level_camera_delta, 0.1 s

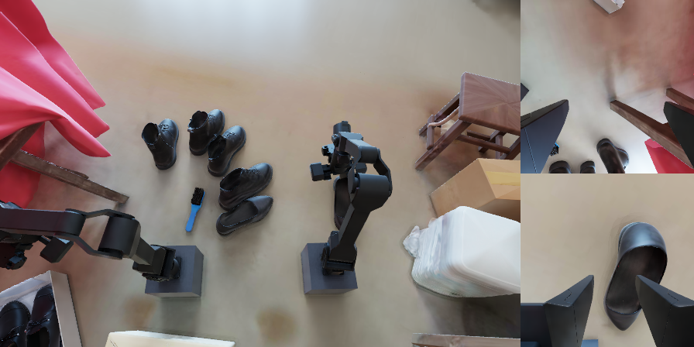R 281 944 472, 10 99 2, 99 -10 12, 38. L -562 759 209, -18 97 19, -84 -25 48, 86. Camera 1085, 1 89 46, 100 -1 0

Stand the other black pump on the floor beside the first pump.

R463503506497478500502 L500500500500500500500
